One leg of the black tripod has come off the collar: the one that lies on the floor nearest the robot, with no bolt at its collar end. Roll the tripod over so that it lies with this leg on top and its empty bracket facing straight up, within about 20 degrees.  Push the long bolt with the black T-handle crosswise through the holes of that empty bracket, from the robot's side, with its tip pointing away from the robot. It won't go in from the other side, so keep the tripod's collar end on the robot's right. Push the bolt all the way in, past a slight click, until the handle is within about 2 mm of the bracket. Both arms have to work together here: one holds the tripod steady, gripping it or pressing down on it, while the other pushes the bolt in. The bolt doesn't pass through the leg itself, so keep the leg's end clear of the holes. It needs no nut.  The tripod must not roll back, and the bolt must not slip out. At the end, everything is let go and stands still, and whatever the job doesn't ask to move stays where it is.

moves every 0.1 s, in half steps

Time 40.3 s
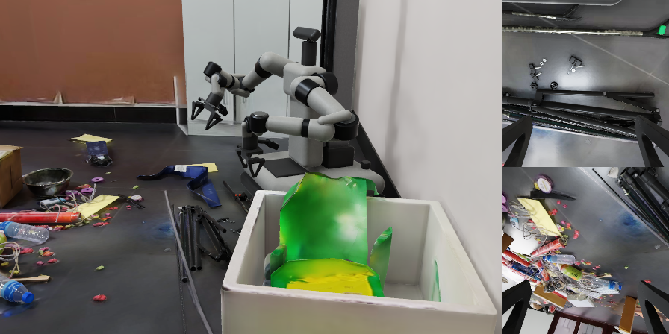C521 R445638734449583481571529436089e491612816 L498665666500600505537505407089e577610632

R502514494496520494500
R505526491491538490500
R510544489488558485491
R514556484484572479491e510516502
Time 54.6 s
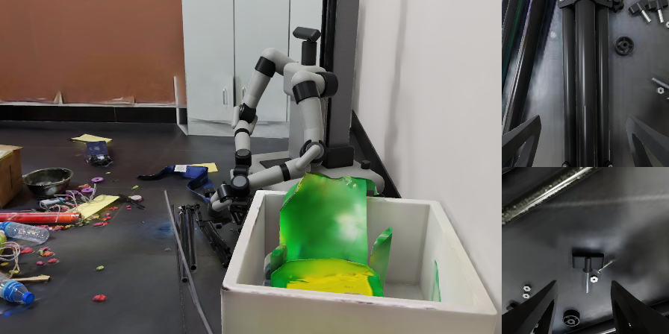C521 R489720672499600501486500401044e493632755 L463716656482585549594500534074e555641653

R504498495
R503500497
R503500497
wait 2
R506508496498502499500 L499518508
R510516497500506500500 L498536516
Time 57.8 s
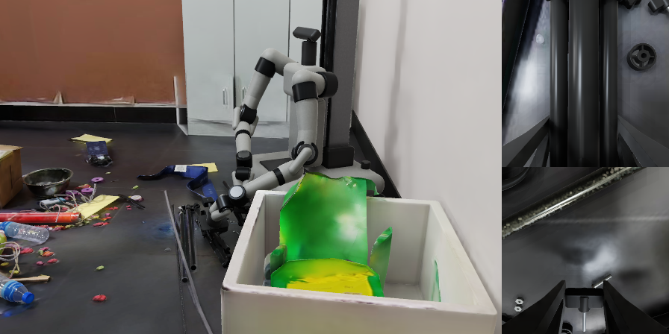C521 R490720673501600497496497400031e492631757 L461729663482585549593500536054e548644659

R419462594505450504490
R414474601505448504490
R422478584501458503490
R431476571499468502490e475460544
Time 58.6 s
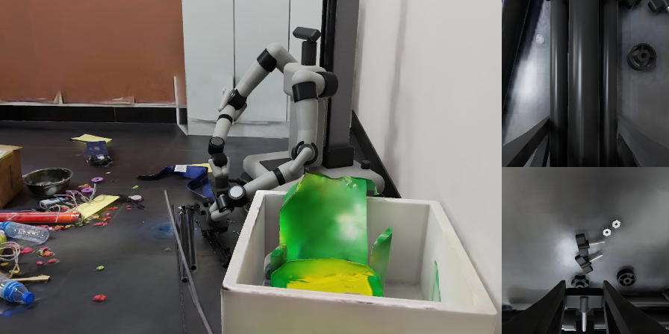C521 R469716695500600500535500406031e482619769 L461729663482585549593500536054e548644659

R481502489
R486502493
R489500496
R492500497
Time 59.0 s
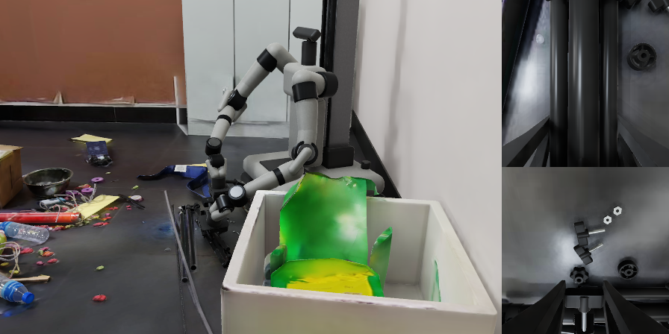C521 R467716694500600500535500406031e482619766 L461729663482585549593500536054e548644659

R495498496
R495498496
R496498499
R496498500
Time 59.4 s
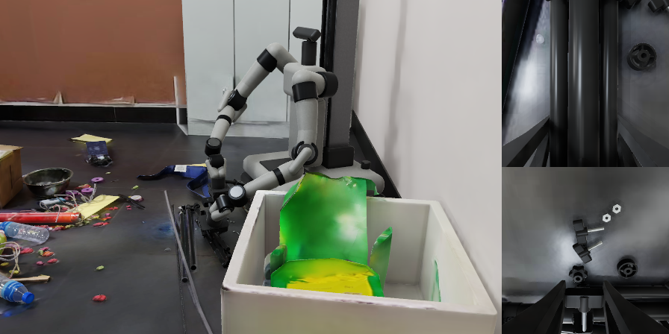C521 R467716693500600500535500406031e482619766 L461729663482585549593500536054e548644659

R496496499
R496498500
R496498500
R497498501
R496498499
R496496499
R496496500
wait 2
R496506499
R496512499
R494510498
R500506496
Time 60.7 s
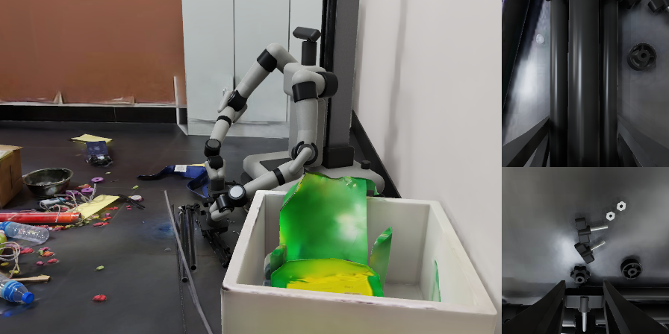C521 R465718693499600500535500406031e483619765 L461729663482585549593500536054e548644659

R490502492
R484502492
R484500492
R488498491
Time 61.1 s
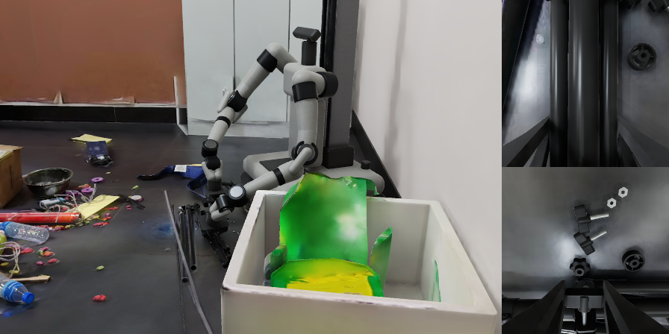C521 R463718692500600500535500406031e483619762 L461729663482585549593500536054e548644659

R494498493
R497498497
hold
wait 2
R496500499
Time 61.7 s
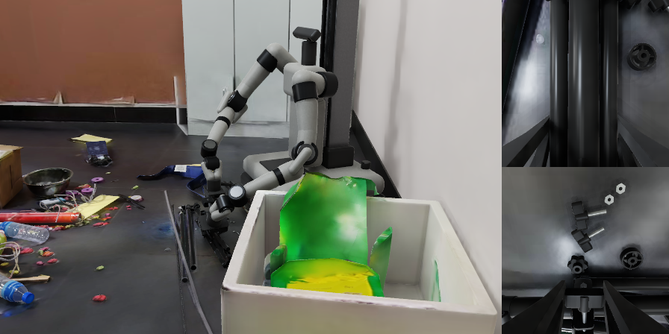C521 R462718692500600500535500406031e483619761 L461729663482585549593500536054e548644659

R493500495
R488500493
R486500491
R486498491
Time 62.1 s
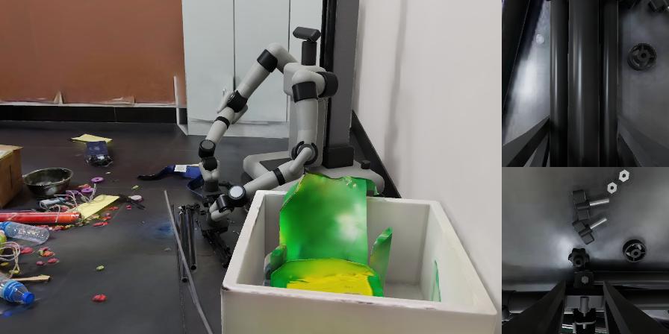C521 R460718691500600500535500406031e483619759 L461729663482585549593500536054e548644659

R486498491
R486498493
R486498493
R489500494
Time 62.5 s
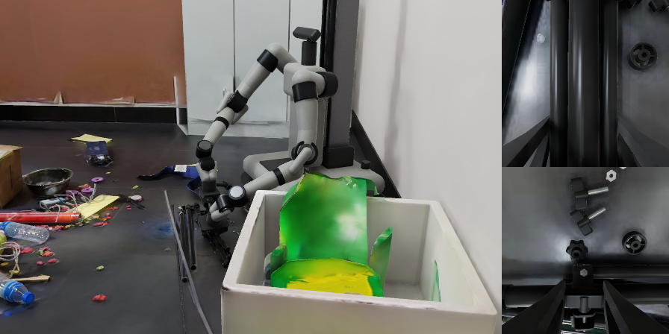C521 R458718690500600500535500406031e483618756 L460729663481585549593500536054e548644659

R495500496
R496500499
hold
R496500500
R496500500
R496500500
R496500499
hold
R496500500
R496500500
R496500500
R496500499
R496500500499500502521
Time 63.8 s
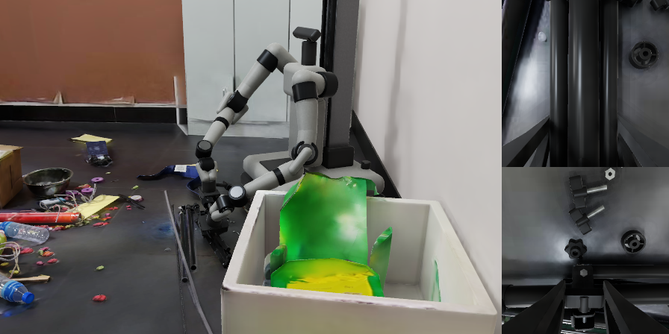C521 R458718690500600500536500407031e484618755 L460729662481585549593500536054e548644659

R496500500499500502521
R498500499500500500519
hold
hold
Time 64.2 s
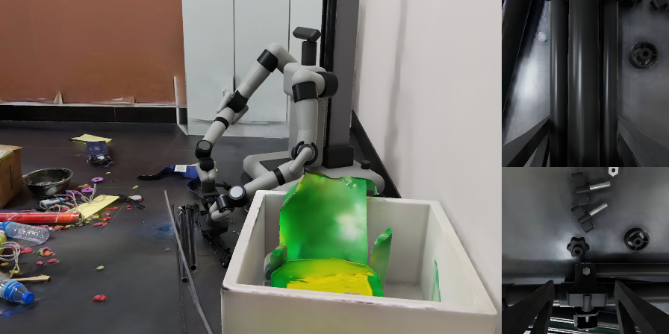C521 R457719690500600500535500406050e484618755 L460729662481585549593500536054e548644659

hold
hold
R504482500500500500505 L500500500500502500522
R506466502500500500505 L500498500500500500522
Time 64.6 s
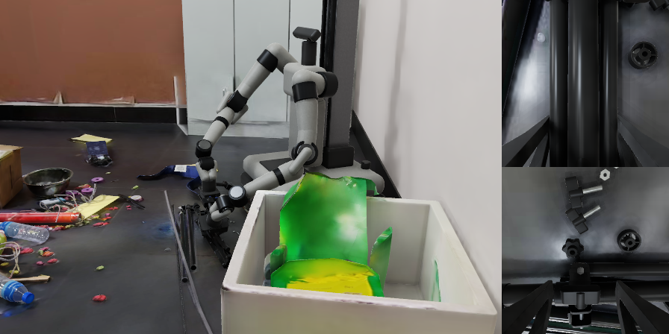C521 R458717689501600499535498406053e483618757 L460729663481585549593500536063e548644659

R508448507 L503484491500500500520
R513442517 L506472483
R518448521 L513452464
R513458522 L520442456
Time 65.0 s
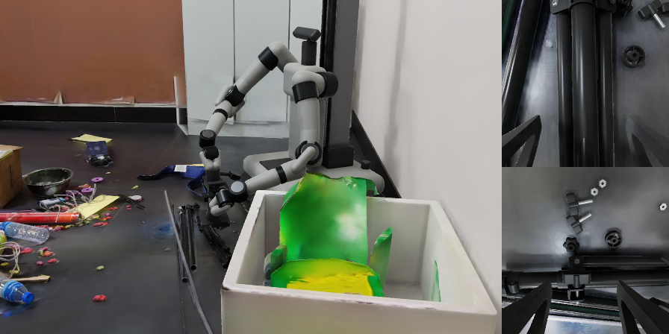C521 R462707689501600498536498407054e480614765 L461723661481585549594501534074e551643656

R508470520 L521446459
R507480515 L516456461
R503490510 L512480479
R502498507 L508496490
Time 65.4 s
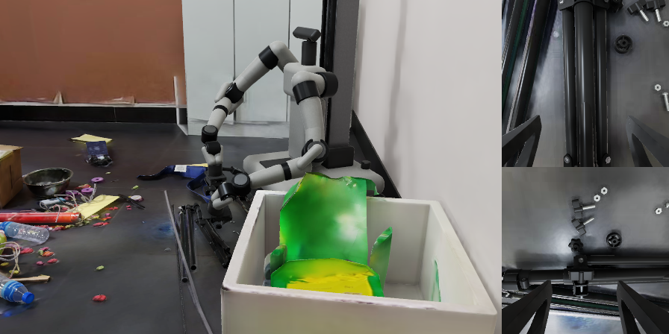C521 R464702691500600498535498406054e479611769 L463714655481585549594501534074e556640651

R498500506 L505502498
R500500506 L503502497
R500500506 L503500497
R500500506 L503500497
R499500504 L501500496
R499498504 L501500496
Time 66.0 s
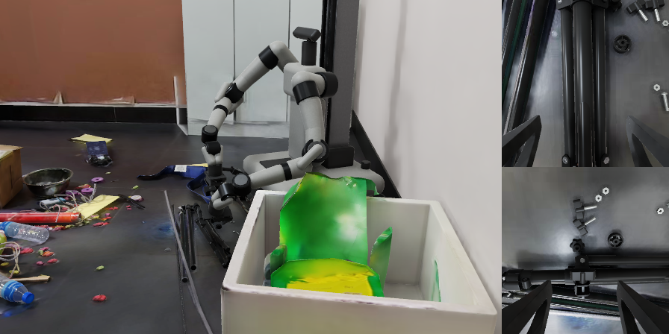C521 R464702692500600499535499406054e479611769 L463714655482585549594501534074e556640652

L501500496
hold
L501500496
hold
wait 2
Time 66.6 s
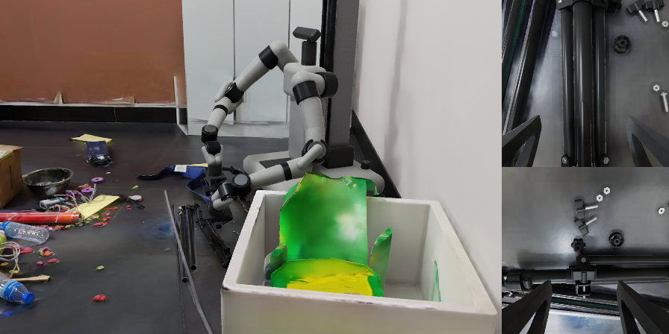C521 R464702692500600499535499406054e479611769 L463714655482585549594501534074e556640652

hold
hold
hold
hold
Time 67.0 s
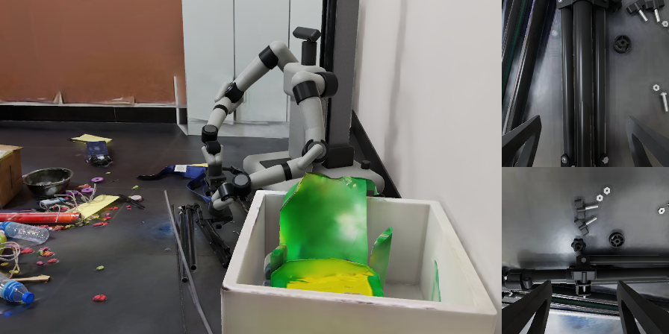C521 R464702692500600499535499406054e479611769 L463714655482585549594500535074e556640652

hold
hold
hold
hold
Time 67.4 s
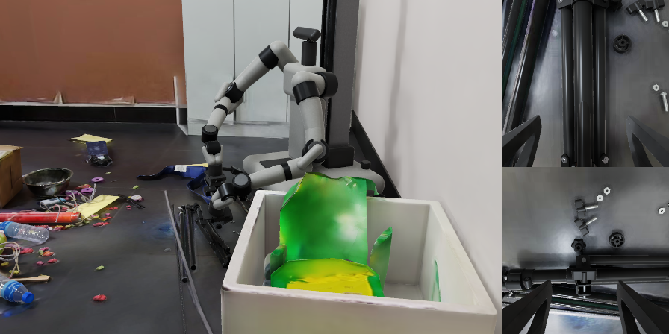C521 R464702692500600499535499406054e479611769 L463714655482585549594500535074e556640652

hold
hold
hold
hold
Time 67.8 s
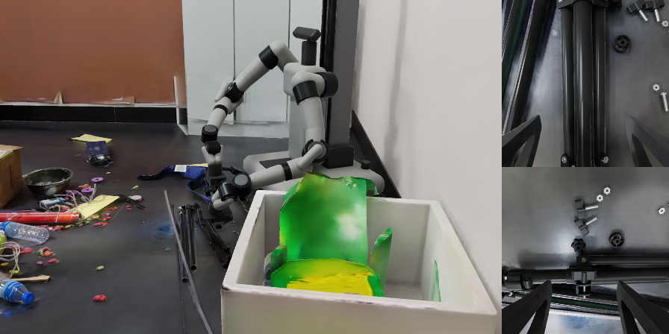C521 R464702692500600499535499406054e479611769 L463714655482585549594500535074e556640652

done
